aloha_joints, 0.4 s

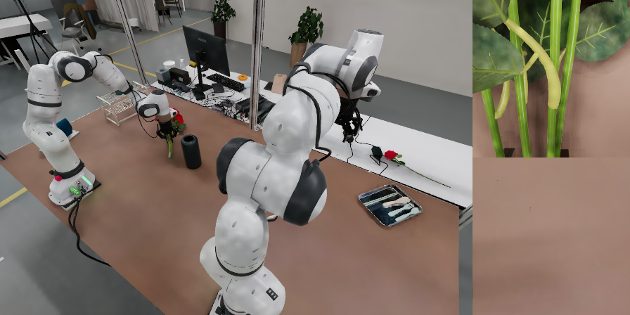R joints -7 1 3 -90 0 91 5, 556 -565 466, 0 -1 -100, -15 -99 1, 88. L joints -4 28 -12 -125 12 151 -69, 532 385 22, 0 0 -100, 71 -70 0, 28. Camera -192 -650 1000, 59 41 -69, 56 -83 -1
[-0.069, 0.491, -0.210, -2.188, 0.213, 2.641, -1.212, 0.32, -0.124, 0.010, 0.044, -1.575, -0.003, 1.582, 0.089, 0.99]

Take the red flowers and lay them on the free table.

[-0.053, 0.379, -0.252, -2.127, 0.151, 2.469, -1.192, 0.00, -0.056, -0.087, 0.105, -1.722, 0.004, 1.720, 0.045, 0.68]
